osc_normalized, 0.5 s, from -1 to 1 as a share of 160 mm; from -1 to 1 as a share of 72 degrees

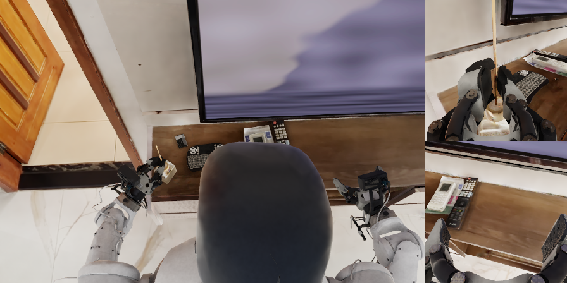R 360 -352 197, 93 25 -25, 27 -96 3, 120. L 421 223 127, 77 -60 23, -61 -79 0, 3. Camera -15 34 1248, 41 2 -91, 1 -100 -2

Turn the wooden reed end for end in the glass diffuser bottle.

[0.000, 0.000, 0.000, 0.000, 0.000, 0.000, -1.00, -0.001, 0.001, -0.050, 0.000, 0.000, 0.000, 1.00]
